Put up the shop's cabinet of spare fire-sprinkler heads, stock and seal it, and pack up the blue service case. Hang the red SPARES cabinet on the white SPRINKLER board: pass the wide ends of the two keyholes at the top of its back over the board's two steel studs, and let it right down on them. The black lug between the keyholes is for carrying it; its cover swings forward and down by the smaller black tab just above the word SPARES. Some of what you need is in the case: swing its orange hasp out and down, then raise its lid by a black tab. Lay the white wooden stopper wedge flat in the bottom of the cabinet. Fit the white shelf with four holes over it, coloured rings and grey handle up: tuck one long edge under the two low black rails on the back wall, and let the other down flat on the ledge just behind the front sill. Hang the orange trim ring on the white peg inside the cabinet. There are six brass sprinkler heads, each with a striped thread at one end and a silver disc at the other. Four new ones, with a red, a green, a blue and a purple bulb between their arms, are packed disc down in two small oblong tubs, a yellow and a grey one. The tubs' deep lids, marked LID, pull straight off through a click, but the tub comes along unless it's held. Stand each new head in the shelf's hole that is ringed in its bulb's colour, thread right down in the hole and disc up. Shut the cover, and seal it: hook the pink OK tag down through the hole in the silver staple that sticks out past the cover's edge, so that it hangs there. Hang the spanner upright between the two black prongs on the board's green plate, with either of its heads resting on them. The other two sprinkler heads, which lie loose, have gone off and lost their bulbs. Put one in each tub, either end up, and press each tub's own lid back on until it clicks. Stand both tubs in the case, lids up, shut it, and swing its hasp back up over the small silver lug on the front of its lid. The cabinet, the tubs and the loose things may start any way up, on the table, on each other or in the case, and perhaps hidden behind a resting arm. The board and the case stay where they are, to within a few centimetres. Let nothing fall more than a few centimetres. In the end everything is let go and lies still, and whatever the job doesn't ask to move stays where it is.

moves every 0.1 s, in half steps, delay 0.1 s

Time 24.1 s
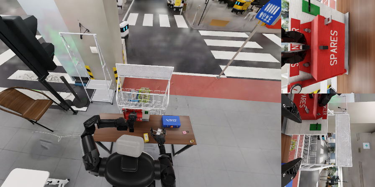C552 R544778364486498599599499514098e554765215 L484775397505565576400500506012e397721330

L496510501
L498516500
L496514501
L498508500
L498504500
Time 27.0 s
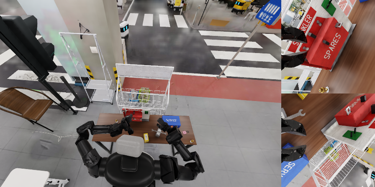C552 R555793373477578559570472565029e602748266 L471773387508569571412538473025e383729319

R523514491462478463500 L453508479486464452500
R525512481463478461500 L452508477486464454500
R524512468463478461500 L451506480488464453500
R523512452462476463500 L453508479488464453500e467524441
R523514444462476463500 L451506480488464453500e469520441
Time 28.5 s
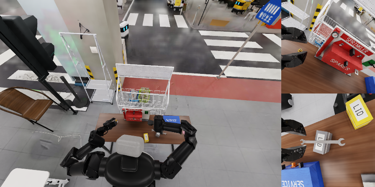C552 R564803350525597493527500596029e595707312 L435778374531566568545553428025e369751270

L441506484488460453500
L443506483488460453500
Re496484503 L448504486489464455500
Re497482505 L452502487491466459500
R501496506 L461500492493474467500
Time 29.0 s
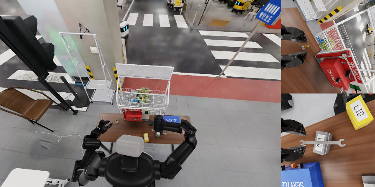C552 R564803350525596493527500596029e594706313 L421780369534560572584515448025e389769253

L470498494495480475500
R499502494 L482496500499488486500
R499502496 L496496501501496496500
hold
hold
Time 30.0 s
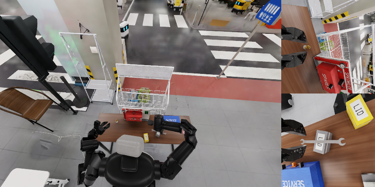C552 R564803350525597493527500596029e594705313 L416780368534557575591500458025e398773251

R514548497
R514542497
R511534496
R509528494
R505516495e498496502
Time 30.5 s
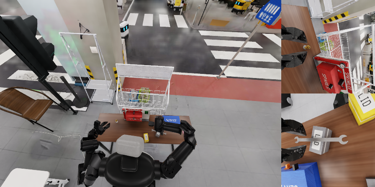C552 R567812351525597493527500596029e594709313 L416780368534557575591500458025e398773251

R504508497e498490502
R503498504
hold
hold
hold
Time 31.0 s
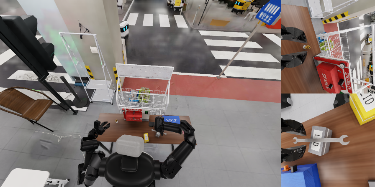C552 R567814351525597493527500596029e594709313 L416780368534557575591500458025e398773251

R500500500500500500470
R500500500500500500470
R500500500500500500479
R500500500500500500489
R500500500500500500489
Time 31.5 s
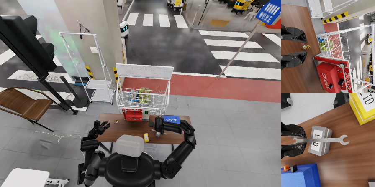C552 R567814350525597493527500596012e594708313 L416780368534557575591500458025e398773251

R500500500500500500489
R500486500
R500474500
R500468502
R500468500
R500482500
R500494500
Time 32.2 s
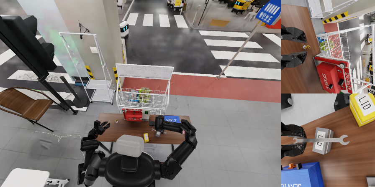C552 R567808351525596493527500596012e594705312 L416780368534557575591500458025e398773251

Re498490502
Re498490502
R501498506
R499498504
hold
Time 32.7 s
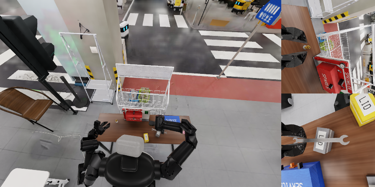C552 R568807351526596493527500596012e594704313 L416780368534557575591500458025e398773251

hold
hold
hold
R487500488509506506490
R476498474517514513490
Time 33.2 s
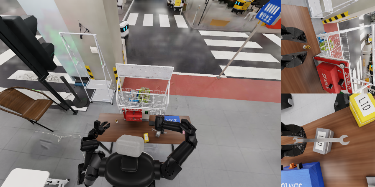C552 R567807350525597494528498596012e595704312 L416780368534557575591500458025e398773251

R467502460518516517490
R466502462518514517490
R469496468520516516490
R471498467520518516490
R466500462522518518490
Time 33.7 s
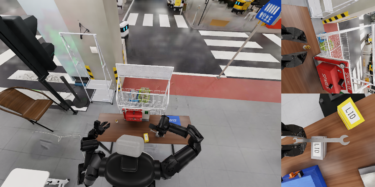C552 R559807343512599509541487590012e603712301 L416780368534557575591500458025e398773251

R462500457524520519490e538496437
R461500461526522519490e537488433
R463498469526522519490
R462498483527522521490
R461502490527522521490
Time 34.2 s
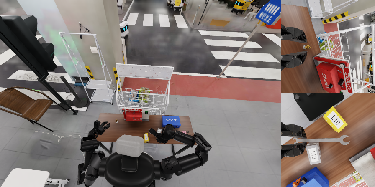C552 R549806337499594533561474575012e611713286 L416780368534557575591500458025e398773251

R462502504527522521490
R461502508525522523490
R462502514525522523490
R462504512525522521490
R462504514525522521490
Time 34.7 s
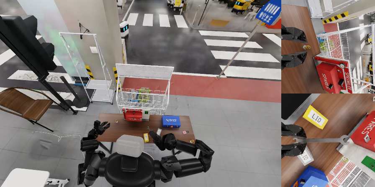C552 R540804343491580559580470553012e614716277 L416780368534557575591500458025e398773251

R458506515525522523490
R460506525525522523490
R464510532525522521490
R467508556527524521490
R467508574527524521490
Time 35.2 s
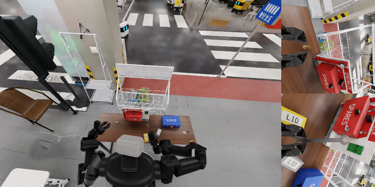C552 R531803352491560580594477527012e610728279 L416780368534557575591500458025e398773251

R468504592527522521490
R470502600529522521490e445582528
R473500604529524521490e435586522
R474506601527524523490
R479504586522520518490
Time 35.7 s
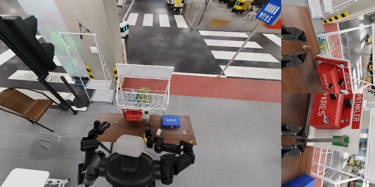C552 R522802377500536593600492503012e597746288 L416780368534557575591500458025e398773251

R484504569519516514490
R491502537510510508490
R498506511
hold
hold
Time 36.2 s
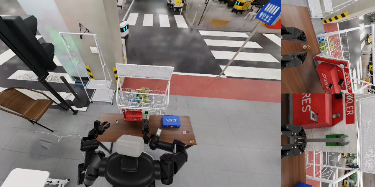C552 R519802388506526596600501494012e586755292 L416780368534557575591500458025e398773251

hold
R501500512
R501498526502500500490
R501496535
R503496532
R500496520
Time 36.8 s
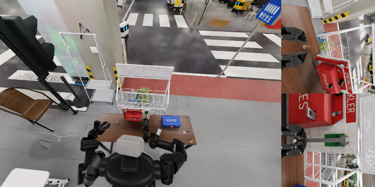C552 R520803393506526596600501493012e585755293 L416780368534557575591500458025e398773251

R499498516
R499500516
R502500518
R501498514
R500504508
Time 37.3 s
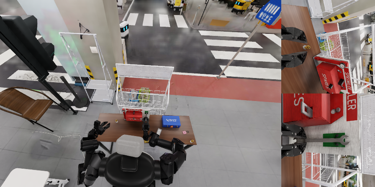C552 R520804396506526596600501493012e584755295 L416780368534557575591500458025e398773251

R499508504
R500510500
R498508498
hold
hold
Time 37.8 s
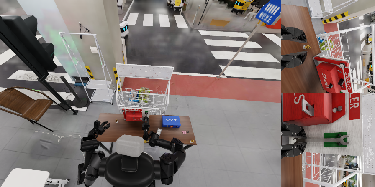C552 R520805397507525597600501493012e583756295 L416780368534557575591500458025e398773251

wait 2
R500500500500498500514
R500500500500498500514
R502500500500500500512
R500500500500500500506
hold
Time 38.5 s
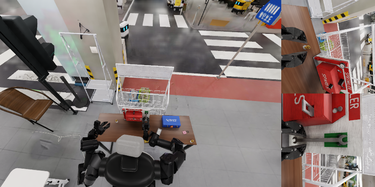C552 R520805397506525597600501494023e583756295 L416780368534557575591500458025e398773251

hold
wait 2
R498494482
R497490464
R497492456
R497494456
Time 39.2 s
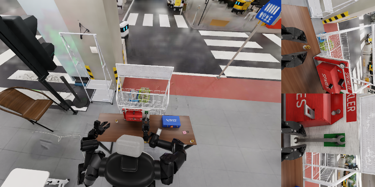C552 R520803394506524597600501494024e584756294 L416780368534557575591500458025e398773251

R499498474
R498502490
hold
hold
R533484511496500499500
R564468523492500500500
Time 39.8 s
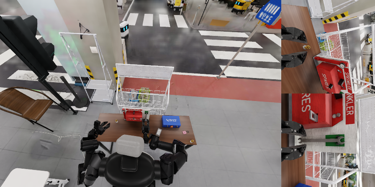C552 R520803389505526596600501494024e588754291 L416780368534557575591500458025e398773251

R598440541492500500500
R608428545490500500500
R625434529490500500500
R629448510488498501500
R637474481485500499500e566418423
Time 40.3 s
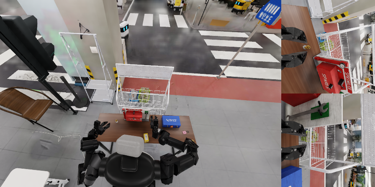C552 R545792395504537593600501495024e604736285 L416780368534557575591500458025e398773251

R634482468487500499500e554422417
R628508447485500499500
R624518439484500499500
R605540427486500501500
R593560415490502500500
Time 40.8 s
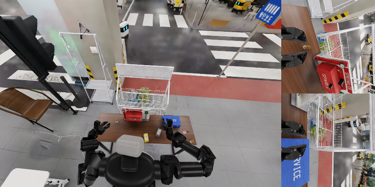C552 R577792384503549587600501496024e616717267 L416780368534557575591500458025e398773251

R582578405487500499500
R582578405485500499500
R568562424489500498500
R555550439491502498500
R528526468
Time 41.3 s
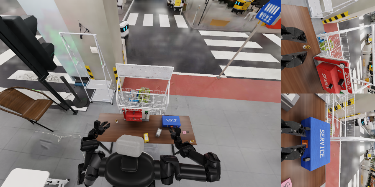C552 R595808364503556583600500497024e617709258 L416780368534557575591500458025e398773251

R512510487
hold
hold
R500510518
R499520535500498502500
R500518539
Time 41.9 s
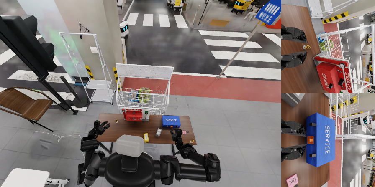C552 R597812363503558581600500496024e617709258 L416780368534557575591500458025e398773251

R503512534
R501510526
R501510524
R501504516
R500500508
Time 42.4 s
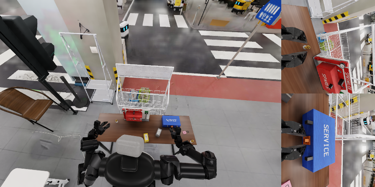C552 R598816369502558582600501497024e617715262 L416780368534557575591500458025e398773251

R501496504
R501498504
R501498504
R501496504
R499496504
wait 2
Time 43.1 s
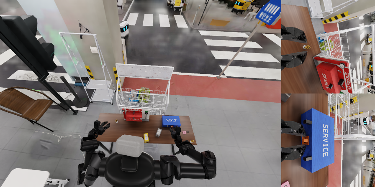C552 R598815370502558582600500497024e616715262 L416780368534557575591500458025e398773251

hold
R500500500500500500495
R500500500500500500495
R500500500500500500495
R500500500500500500495
R500500500500500500495
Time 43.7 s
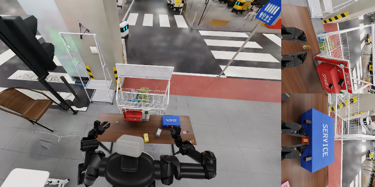C552 R598815370502558582600500497020e616715262 L416780368534557575591500458025e398773251

R500500500500500500495
R500500500500500500495
R500500500500500500495
R500500500500500500495
R500500500500500500495
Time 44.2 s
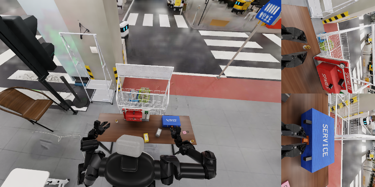C552 R598815370502558582600500497013e616715262 L416780368534557575591500458025e398773251

R500500500500500500495
R500500500500500500495
R502500500500500500495
R500500500500500500495
R500500500500500500495
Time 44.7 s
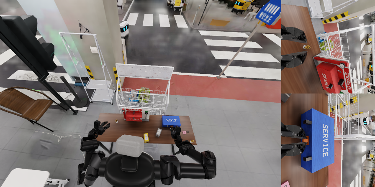C552 R598815370502558582600501497010e616716262 L416780368534557575591500458025e398773251

R500504492508500500508
R501510484516500501500
R499518478520502500500
R499526474522502499500
R499530476518500500500
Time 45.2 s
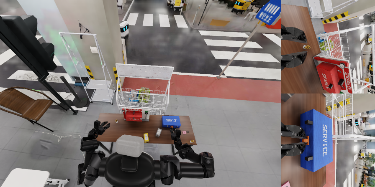C552 R598816368503546589600501496010e615720263 L416780368534557575591500458025e398773251

R499534476514500499500
R500532480
R499524484
R500512490
R500510492
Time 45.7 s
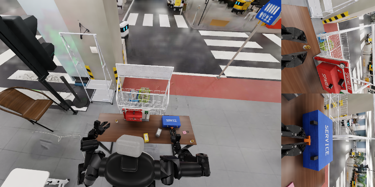C552 R598819366503537593600501496010e613728264 L416780368534557575591500458025e398773251

R500510492
R500510492
R500510492
R499506494
R500504498
hold
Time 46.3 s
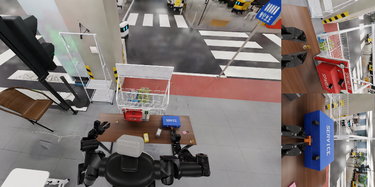C552 R598820366503538593600501496010e613729264 L416780368534557575591500458025e398773251

hold
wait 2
R500500500500500500516
R500500500500500500516
R501494504502500500513
R501492504502500500505
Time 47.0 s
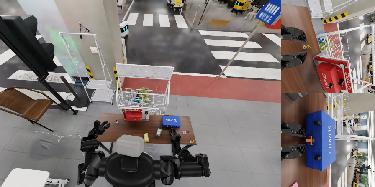C552 R597821365503539592600501496022e613728263 L416780368534557575591500458025e398773251

R499494504
R499496504
R500496502
R500496502
R495486478
R493474455
R462466465
R432460490
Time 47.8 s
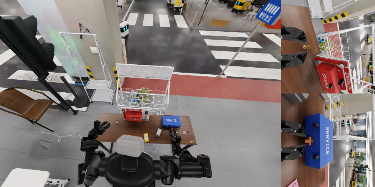C552 R597817362503537593600500496024e614726262 L416780368534557575591500458025e398773251

R425456512
R440460517
R467478509
R487490505
R502500500
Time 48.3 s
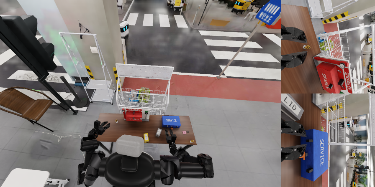C552 R583809362503538592600501496024e615722262 L416780368534557575591500458025e398773251

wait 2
R502506518
R503512536
R500510541
R501508535
R500508529
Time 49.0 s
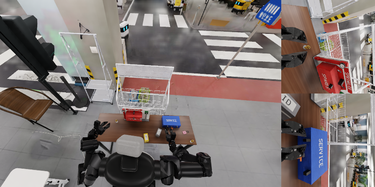C552 R584811368503538592600501496024e614725264 L416780368534557575591500458025e398773251

R501508524
R501506514
R501502506
R498502500
R498500500
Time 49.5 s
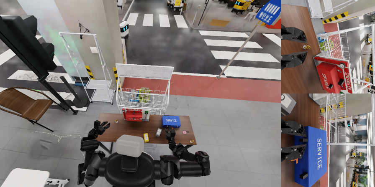C552 R584812371503538592600501496024e614727265 L416780368534557575591500458025e398773251

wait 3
R500500500500498500495
R500500500500498500495
R502500500500500500494
R502500500500500500494
R502500500500500500494
R500500500500500500494
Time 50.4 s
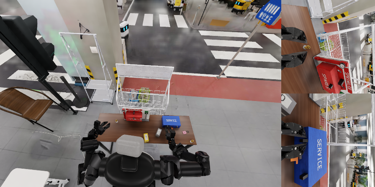C552 R583812371503538592600501497018e614727265 L416780368534557575591500458025e398773251

R500500500500500500494
R500500500500500500494
R500500500500500500495
R500500500500500500495
R500500500500500500495
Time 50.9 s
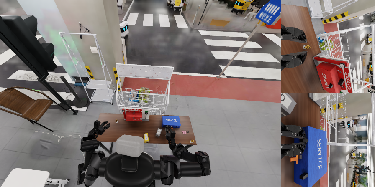C552 R583812371503538592600501497010e614726265 L416780368534557575591500458025e398773251

R500500500500500500495
R500500500500500500495
R500478508492500500507
R501454516484500501500
R500432529482500502500
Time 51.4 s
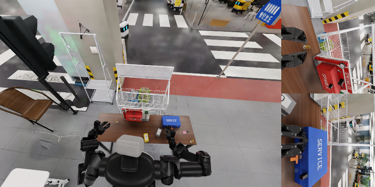C552 R583812371503541591600500497010e614725265 L416780368534557575591500458025e398773251

R500424539482500500500
R500424549484500499500
R501424555486498501500
R501432561484498501500
R501434565484500499500
